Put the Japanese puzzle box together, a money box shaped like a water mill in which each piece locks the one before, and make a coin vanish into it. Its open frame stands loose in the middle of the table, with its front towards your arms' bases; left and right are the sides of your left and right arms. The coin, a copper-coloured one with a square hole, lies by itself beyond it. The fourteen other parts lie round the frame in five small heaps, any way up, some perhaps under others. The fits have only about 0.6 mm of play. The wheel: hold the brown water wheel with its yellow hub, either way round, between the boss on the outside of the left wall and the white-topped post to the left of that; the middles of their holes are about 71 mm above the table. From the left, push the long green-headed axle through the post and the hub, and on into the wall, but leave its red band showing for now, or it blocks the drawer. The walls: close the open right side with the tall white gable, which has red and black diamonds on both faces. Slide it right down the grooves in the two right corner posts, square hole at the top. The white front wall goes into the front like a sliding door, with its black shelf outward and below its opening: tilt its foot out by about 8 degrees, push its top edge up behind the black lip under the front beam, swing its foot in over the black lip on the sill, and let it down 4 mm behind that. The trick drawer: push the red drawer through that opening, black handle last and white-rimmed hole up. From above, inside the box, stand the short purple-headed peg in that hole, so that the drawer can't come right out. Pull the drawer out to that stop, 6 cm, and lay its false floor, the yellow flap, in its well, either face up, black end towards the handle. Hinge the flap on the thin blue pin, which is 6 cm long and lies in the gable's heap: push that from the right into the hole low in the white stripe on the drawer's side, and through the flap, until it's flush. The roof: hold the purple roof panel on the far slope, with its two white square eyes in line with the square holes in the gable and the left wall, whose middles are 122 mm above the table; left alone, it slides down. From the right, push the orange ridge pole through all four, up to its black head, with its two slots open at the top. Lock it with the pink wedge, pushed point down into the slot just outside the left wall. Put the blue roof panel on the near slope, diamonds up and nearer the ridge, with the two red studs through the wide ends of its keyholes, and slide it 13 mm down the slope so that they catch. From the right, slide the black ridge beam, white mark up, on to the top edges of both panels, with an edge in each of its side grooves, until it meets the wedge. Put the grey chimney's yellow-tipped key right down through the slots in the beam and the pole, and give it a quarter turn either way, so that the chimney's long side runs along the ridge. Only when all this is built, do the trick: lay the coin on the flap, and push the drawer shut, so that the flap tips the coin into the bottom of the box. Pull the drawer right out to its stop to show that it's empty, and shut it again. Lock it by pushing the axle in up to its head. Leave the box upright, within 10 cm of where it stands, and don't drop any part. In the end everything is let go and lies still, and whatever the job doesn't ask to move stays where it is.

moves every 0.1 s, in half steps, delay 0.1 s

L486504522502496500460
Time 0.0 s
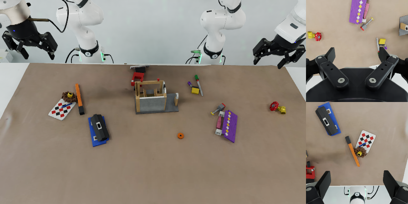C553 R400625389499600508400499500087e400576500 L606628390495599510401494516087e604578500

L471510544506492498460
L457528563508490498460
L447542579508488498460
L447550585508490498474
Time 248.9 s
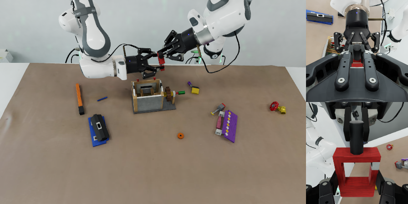C553 R514653424597505524520541411060e411578497 L507638417422562510480461590017e611576516

R500500502500500500516
R500500502500500500516
R500500500500500500510
hold
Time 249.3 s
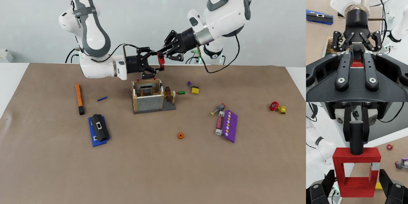C553 R514653424597505524520541411076e411578497 L507638417422562510480461590017e611576516

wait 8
R478498496
R456498489
R434496485
R418492487
R406488489
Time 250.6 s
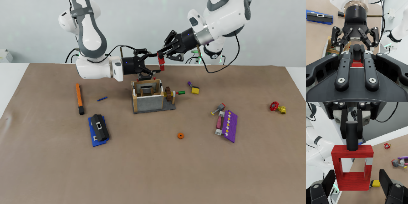C553 R507654421597506523519540410076e410578496 L507638417422562510480461590017e611576516

R400486492500496500500
R406484497
R406478503496496512500
R406470507492496526500
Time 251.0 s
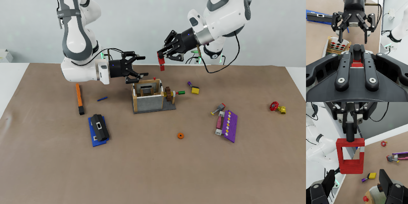C553 R493655417597509523518540410076e406577496 L507638417422562510480461590017e611576516

R432466511492498522500
R430460507490500528500
R422466511487500534500
R436476511490500526500
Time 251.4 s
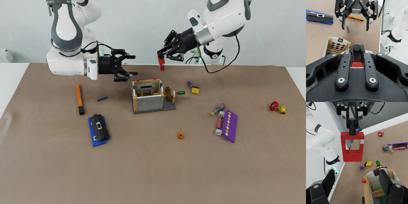C553 R482653416594526524513538408076e399576502 L507638417422562510480461590017e611576516

R430474509488500528500 L498486506488506496490
R422480509488498532500 L498474508476510490490
R432486509490498528500 L498472510474510490490
R428484507490498530500 L496464518468512488490
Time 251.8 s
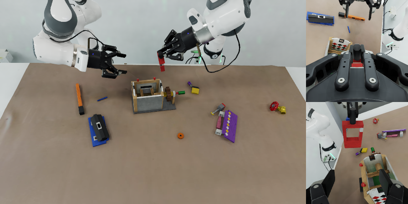C553 R471651414588542522507533406076e393575509 L506636416424565508482467593017e611576516

R420486507489498534500 L498462524464516485490
R428490507490498530500 L502466524468514488490
R424488507490498530500 L502466528468516486490
R418490507487496534500 L502470530466516485490
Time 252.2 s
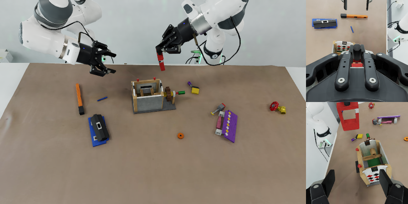C553 R460650413580557520503528404076e390575513 L505632418428570503487482598017e613576519

R424494509490498530500 L502474528468516486490
R420492507490498532500 L500474530466516485490
R414494507489496534500 L501476532464518483490
R422496509490496530500 L504480530468516484490
